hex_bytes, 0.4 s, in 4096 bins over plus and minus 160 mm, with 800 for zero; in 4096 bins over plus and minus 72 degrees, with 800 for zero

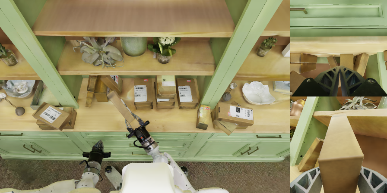R -95 944 470, -58 -24 78, 80 -32 50, 43. L -265 1013 349, 1 40 91, -100 -1 2, 0. Camera 1085, -1 84 54, 100 1 0

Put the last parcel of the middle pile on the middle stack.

8048027FE8037FC30BFFF800800800800800800FFF
